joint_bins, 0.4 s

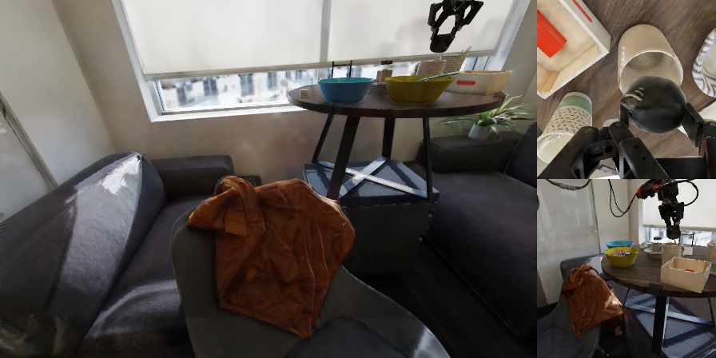R joints -9 36 -42 -59 26 104 -3, 650 -430 173, 22 -15 -96, 63 77 2, 49. Camera 191 530 144, 77 -42 -49, -50 -86 -5

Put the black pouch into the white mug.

126 130 132 128 130 130 117 27
